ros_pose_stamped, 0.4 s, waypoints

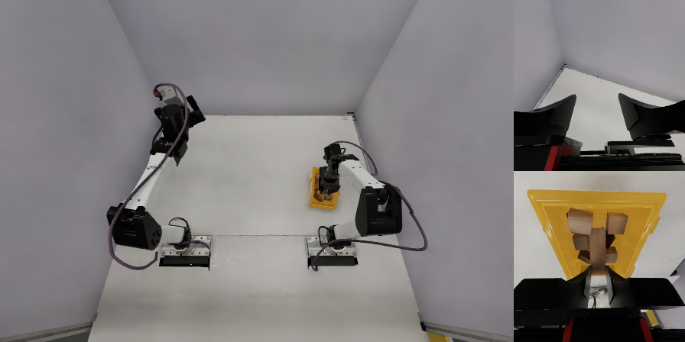R 227 -299 68, 15 -6 -99, -12 -99 4, 30. L 439 287 341, 96 19 -19, 23 -94 24, 92. Camera -170 12 967, 49 0 -87, 0 -100 0
right_pose: {position: {x: 0.2271, y: -0.2991, z: 0.0678}, orientation: {x: 0.995, y: -0.060, z: 0.076, w: 0.024}}
right_gripper: {position: 0.0300}
left_pose: {position: {x: 0.4390, y: 0.2871, z: 0.3412}, orientation: {x: 0.754, y: 0.166, z: 0.635, w: 0.017}}
left_gripper: {position: 0.0924}

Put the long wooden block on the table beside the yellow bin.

right_pose: {position: {x: 0.2162, y: -0.3085, z: 0.1767}, orientation: {x: 0.993, y: -0.068, z: 0.095, w: 0.025}}
right_gripper: {position: 0.0186}
left_pose: {position: {x: 0.4390, y: 0.2871, z: 0.3413}, orientation: {x: 0.754, y: 0.166, z: 0.635, w: 0.017}}
